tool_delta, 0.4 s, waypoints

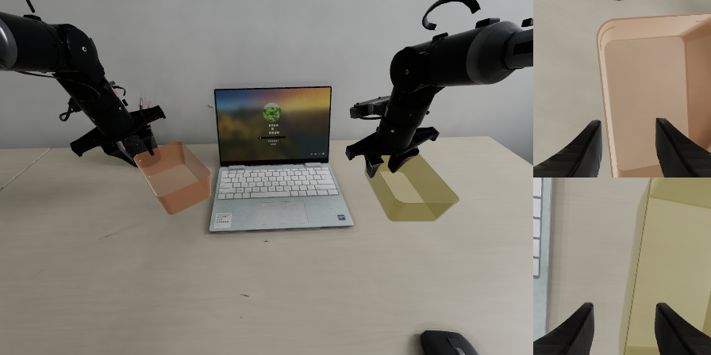R 237 299 386, 13 97 19, 98 -16 14, 40. L -273 274 411, 2 96 29, 81 -18 55, 37. Camera 392, -1 64 77, 100 1 0

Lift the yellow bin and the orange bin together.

R514513500500502514499 L489492512506499496501
